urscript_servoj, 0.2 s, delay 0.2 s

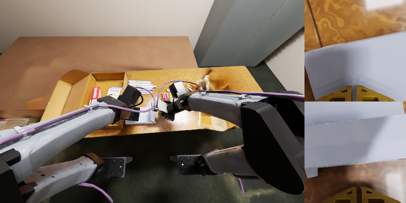R joints 19 96 43 -24 -32 -62, 248 -52 23, 1 56 -83, 100 -8 -4, 0. L joints -31 84 42 -33 -5 -20, 247 100 41, 28 -5 -96, -17 -98 1, 0. Camera 53 2 565, 46 -2 -89, -3 -100 1
servoj([0.3398, 1.6714, 0.7572, -0.4245, -0.5543, -1.0831]) # right
rq_move(255) # right
servoj([-0.5372, 1.4696, 0.7396, -0.5686, -0.0935, -0.3528]) # left
rq_move(255) # left

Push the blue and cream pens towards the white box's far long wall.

servoj([0.3137, 1.6340, 0.7248, -0.4221, -0.5513, -1.0837]) # right
servoj([-0.5366, 1.4937, 0.7246, -0.5761, -0.0874, -0.3537]) # left
